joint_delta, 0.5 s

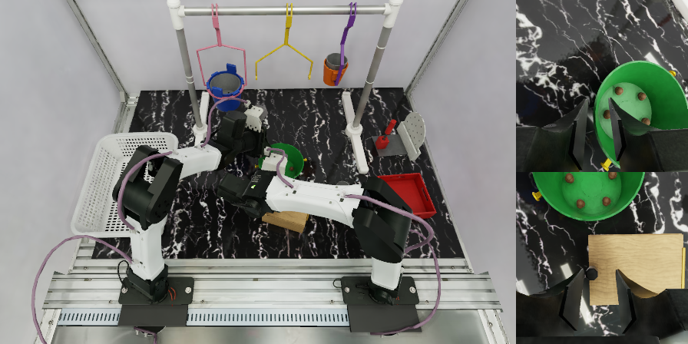R joints 63 110 83 -57 45 79, 250 -12 96, 68 -25 -70, -32 -95 2, 39. L joints -29 116 71 13 17 -10, 441 0 75, 57 -66 -50, -60 -74 30, 24. Camera -119 10 850, 51 2 -86, 0 -100 -2

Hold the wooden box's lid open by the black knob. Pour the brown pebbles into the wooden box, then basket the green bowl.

R501503493518500504501 L495508480519486497499
